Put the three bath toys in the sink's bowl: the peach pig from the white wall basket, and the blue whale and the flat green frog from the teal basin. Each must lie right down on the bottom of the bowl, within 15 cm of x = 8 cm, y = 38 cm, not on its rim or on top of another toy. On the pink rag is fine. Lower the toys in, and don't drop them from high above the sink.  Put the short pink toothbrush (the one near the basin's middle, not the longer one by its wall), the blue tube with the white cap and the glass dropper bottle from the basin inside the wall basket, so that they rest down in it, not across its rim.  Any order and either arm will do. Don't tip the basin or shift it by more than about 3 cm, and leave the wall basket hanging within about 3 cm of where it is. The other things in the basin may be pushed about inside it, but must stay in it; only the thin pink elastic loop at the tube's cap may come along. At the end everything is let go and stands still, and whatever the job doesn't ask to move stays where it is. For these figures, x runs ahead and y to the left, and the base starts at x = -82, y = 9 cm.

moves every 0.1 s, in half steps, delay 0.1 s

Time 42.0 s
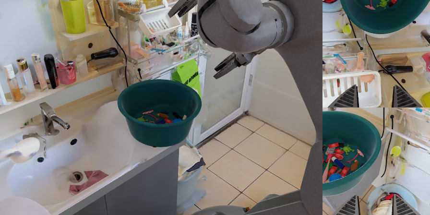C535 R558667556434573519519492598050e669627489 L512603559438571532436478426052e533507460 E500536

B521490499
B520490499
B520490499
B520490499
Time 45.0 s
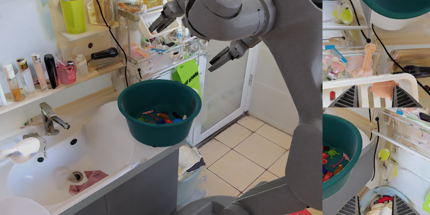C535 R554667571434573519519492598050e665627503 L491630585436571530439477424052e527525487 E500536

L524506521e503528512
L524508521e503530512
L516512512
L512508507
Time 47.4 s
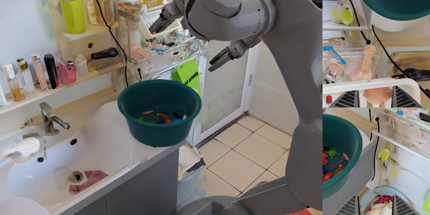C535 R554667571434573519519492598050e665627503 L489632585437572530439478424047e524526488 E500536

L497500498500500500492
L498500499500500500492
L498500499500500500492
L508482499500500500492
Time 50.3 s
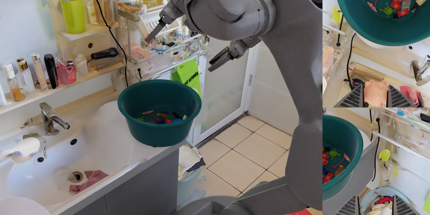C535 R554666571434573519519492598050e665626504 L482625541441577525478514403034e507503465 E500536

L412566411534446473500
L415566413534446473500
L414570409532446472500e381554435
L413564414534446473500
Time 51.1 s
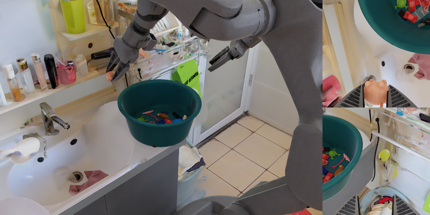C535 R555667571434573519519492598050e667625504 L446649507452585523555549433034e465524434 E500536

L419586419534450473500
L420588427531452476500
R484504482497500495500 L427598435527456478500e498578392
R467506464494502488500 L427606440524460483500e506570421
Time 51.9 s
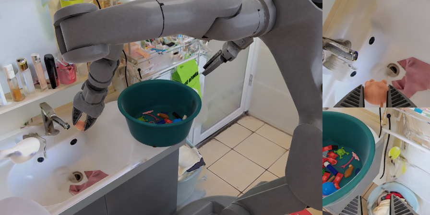C535 R544669561440579515519496598042e658623520 L421685484460587527588545484034e457552404 E500536

R406510390489508446500e339322767 L462646465505482494500
R398508377489510433493e273224802 L472652471501486496500
R419514393490520416500e203166791 L477656472501488496500
R453546417495532397493e152140746 L479654476501490496500
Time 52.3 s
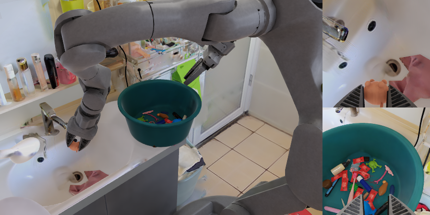C535 R516666533436577496503508600033e642617538 L413712480460588526591542497034e455562416 E500536

R482582442503540376500e111142688 L479650476501490496500
R515640491516542366495e111170630 L476636489500492497500
R535692543534542359500e124204569 L476628499
R560734615550542371500e185252530 L476608511
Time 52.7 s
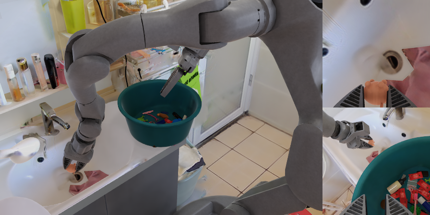C535 R499666498452582471498533595026e612605552 L405737479460588524591541503034e457580432 E500536

R564750675563540394500e250310498 L479596514
R552720703566536422500e315362477 L483572512
R524664687554526454500e373418467 L490554510
R488566613532512485500e434462477 L498530506
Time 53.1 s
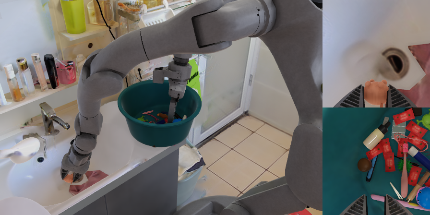C535 R509702517492600498522504597026e584587554 L401751481460589524591541502034e463595441 E500536

R485508526508504499500 L502512504
L502504504
R506500505 L499500504
R506500505 L502500504e499502492
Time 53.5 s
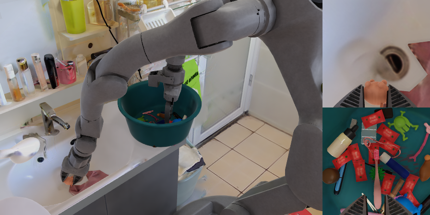C535 R507703519492600501523501597026e578584552 L401753481460589524591541502034e464598442 E500536

R506500505 L502500504
R506500505 L502504491
R505500504 L501502496
hold
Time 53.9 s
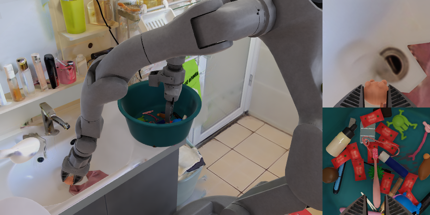C535 R507703520492600501524501597026e578584552 L401753481460588524591541502034e464598442 E500536

hold
hold
hold
hold
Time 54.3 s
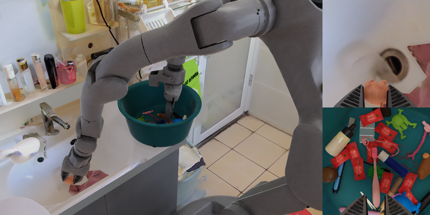C535 R507703520493600501524501597026e578584552 L401753481460588524591541502034e464598442 E500536

hold
hold
R502528501500494500500 L500500500500500500523
R503554502500490500500 L500500500500500500523
R504568495498492499500 L500500500500500500515
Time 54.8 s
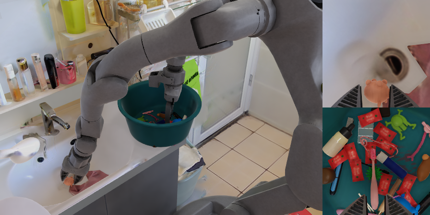C535 R507708522492600502521500598026e578586551 L401753481460588524591541502053e464598441 E500536

R502568491
R499556492 L511476493
R500542490 L521452486
R501522493 L522418484
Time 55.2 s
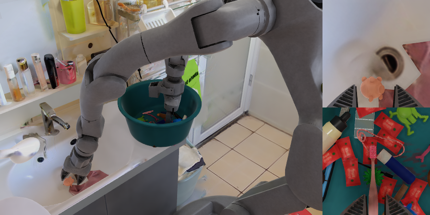C535 R507718521493600501520500598026e577591548 L405750479461589524592540501055e461592437 E500536

R502510494 L527400485
R502506494500498500495 L525382497
R502506494500498500495 L523372506
R502504494500498500492 L520360523e489410410
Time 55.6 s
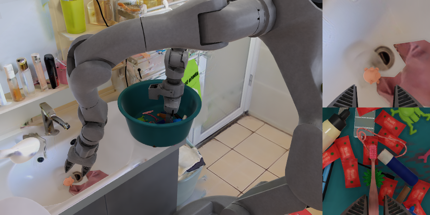C535 R507719521493600501520500598020e576592548 L412730476461589523592540501055e455575425 E500536

R502504494500498500492e494492501 L519354530e499420410
R502504497500500500492e494490501 L519356525
R499500494497500500495 L521356529
R501484493497500500495 L520360533
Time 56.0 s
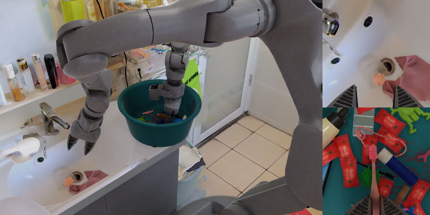C535 R507719521492600502520500598009e576591548 L418703482461589523592540501055e455561410 E500536

R502470494498500499495 L518366532
R503448500500500500495 L511394524
R499432502500500500495 L508420519
R496430502499500502506 L504458511
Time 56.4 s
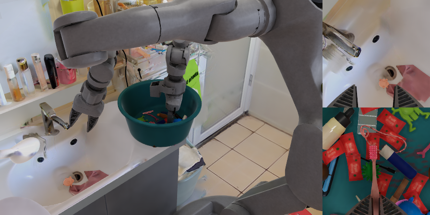C535 R509712520494600501520501598009e577586550 L422682486461589524592540502055e457553403 E500536

R496434502 L499484504
R496458502
R493480502
R494492501
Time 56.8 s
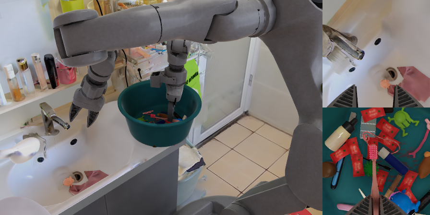C535 R509704521493600501520501598009e578581553 L422681487460589524591540502055e458552402 E500536

R496494499
R494494498
R497496498
hold
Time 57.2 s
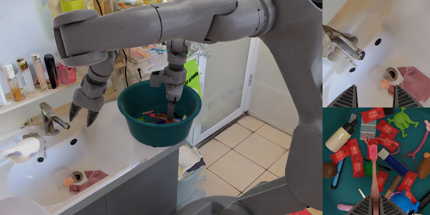C535 R509703521493600500520501598009e578580553 L422680487460588524591541502055e458552402 E500536

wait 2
R501472498
R503444500
R505404504
R507380508e508398519
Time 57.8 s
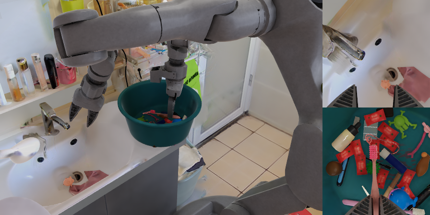C535 R510693519493600500520502598009e579573555 L422680487460588524591541502055e458552402 E500536

R506364528508492503500e514376518
R506358548513484505500 Le497488510
R510366571519472508500 L517482514e496478518
R508374590524464511500 L520446546
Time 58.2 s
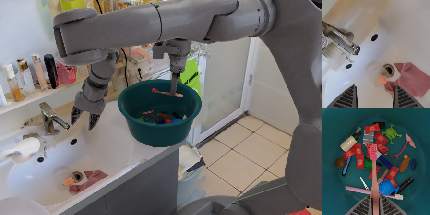C535 R512667526490599506509495600009e584554558 L423680487460589524592540503055e457550404 E500536

R511386605529458512500e565412511 L560446553498502496500
R512394611530454513500e576432514 L586448555493504492500
R515398616532452515500 L606460566490510487500
R517400615530452513500 L619478565485514480500
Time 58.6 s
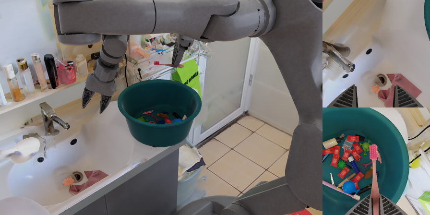C535 R512645548476595521477473594009e598542561 L440669499467592522594534500055e457543416 E500536

R521404613530452511500 L620492564483516476500
R526408612530454511500e628496509 L621500562481516475500e514476618
R528414613528454509500e653482493 L625508558480516474500e522488621
R521398626531448512500e677478476 L627516552477514471500
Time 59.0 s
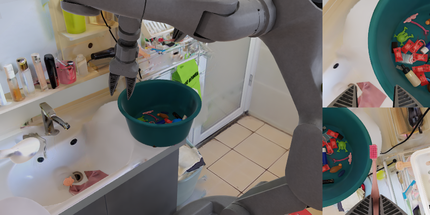C535 R514629568462588529455455577009e616541563 L465667513486598515598516487055e460536438 E500536

R493410635529452512500e645496477 L626514553479514471500
R477428642527456508500e609512481 L625510558481514472500
R463474628520468503500e547522496 L623522551480514474500
R454518611511482499500e494528508 L621530549479514476500
